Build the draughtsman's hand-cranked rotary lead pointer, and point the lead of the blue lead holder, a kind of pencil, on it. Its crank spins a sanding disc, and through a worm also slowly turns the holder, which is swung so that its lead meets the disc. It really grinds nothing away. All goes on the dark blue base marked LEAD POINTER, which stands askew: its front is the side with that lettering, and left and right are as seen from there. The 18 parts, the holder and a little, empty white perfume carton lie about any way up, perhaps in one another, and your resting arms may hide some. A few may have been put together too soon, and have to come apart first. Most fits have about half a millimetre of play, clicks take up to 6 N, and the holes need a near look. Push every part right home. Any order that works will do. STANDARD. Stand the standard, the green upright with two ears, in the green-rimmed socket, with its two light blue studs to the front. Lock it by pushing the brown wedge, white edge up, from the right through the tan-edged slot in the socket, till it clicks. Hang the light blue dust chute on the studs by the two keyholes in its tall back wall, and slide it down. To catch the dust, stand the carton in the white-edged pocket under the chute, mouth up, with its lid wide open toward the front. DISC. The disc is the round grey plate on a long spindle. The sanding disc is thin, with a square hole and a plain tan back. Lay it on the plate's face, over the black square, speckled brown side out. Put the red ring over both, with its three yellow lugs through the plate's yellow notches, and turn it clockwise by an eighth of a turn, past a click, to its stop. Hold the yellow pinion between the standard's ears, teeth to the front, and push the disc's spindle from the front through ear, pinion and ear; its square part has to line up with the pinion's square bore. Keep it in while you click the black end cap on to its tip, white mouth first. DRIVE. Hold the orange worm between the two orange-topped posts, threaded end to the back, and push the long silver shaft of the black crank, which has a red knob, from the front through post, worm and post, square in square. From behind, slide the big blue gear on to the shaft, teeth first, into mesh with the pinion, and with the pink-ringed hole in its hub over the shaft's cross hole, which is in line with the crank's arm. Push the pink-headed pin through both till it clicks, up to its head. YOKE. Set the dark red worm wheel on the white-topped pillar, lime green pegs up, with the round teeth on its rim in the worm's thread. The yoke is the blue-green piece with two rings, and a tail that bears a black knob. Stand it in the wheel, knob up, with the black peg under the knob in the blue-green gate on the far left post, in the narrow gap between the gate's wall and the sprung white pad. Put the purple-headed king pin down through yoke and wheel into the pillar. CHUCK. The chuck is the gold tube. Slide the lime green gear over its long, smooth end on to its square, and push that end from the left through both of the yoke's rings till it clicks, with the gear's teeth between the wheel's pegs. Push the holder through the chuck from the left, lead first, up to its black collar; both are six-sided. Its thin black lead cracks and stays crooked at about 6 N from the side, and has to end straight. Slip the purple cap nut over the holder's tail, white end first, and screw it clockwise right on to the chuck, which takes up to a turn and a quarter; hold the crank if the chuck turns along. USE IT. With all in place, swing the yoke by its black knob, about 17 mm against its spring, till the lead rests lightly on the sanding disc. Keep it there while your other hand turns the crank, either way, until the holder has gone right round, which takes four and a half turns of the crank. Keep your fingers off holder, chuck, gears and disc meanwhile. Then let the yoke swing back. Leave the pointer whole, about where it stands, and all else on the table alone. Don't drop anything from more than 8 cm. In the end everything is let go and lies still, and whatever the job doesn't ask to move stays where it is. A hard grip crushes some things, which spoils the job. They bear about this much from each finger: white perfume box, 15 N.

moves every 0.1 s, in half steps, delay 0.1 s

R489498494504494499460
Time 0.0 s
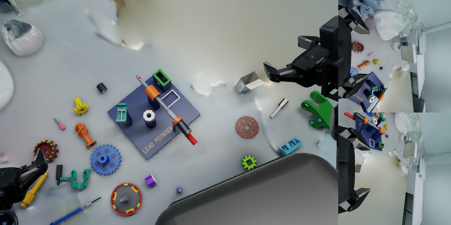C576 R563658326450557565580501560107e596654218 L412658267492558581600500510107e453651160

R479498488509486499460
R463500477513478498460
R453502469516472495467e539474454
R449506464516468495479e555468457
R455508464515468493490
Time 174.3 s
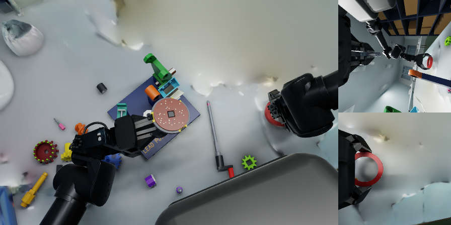C576 R586720302522597510539501408096e614599293 L497659281592470524479515597011e428647191

R458440498501486504490 L475522504496496507490
R456440498501486504490 L491510501
R457442496499486504490
R454442499501484504490
R452440498501484504490
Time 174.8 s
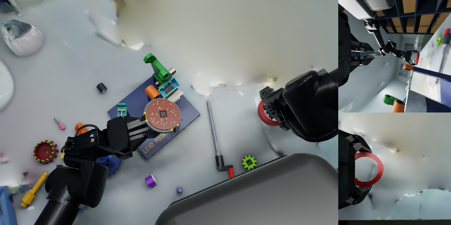C576 R577708300517598511549501413096e614591295 L494661282593473526477516596011e426646190

R453442497501484504490
R452444498501484504490
R451444496501484504490
R450444498501484504490
R448446497500482506490
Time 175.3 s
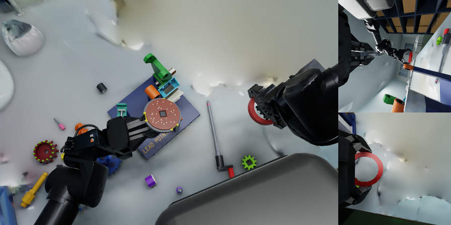C576 R565694298512599512561502421096e611583298 L494662282593473527477516596011e426646190

R446446498502482507490
R449446495500482506490
R447448495501482504490e469454511
R442446497502482505490e465452509
R442448497502480507490
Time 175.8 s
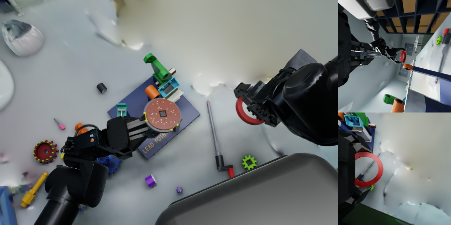C576 R553682296506599512572504431096e606574300 L494662282593473527477516596011e426646190

R442450495500480506490
R442450495500480506490
R442452495500482506490
R443452493500482506490
R441452493500480506490
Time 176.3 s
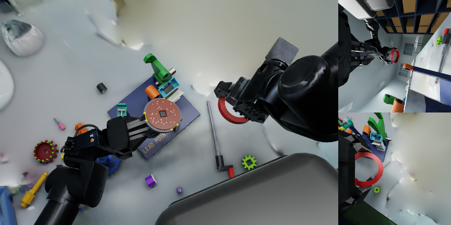C576 R538671293499599512582508444096e599565300 L494662282593473527477516596011e426646190

R443454493501480504490e469458498
R441456495502480507490e467458497
R438456496502478507490
R442458495501480504490
R438460496502480507490
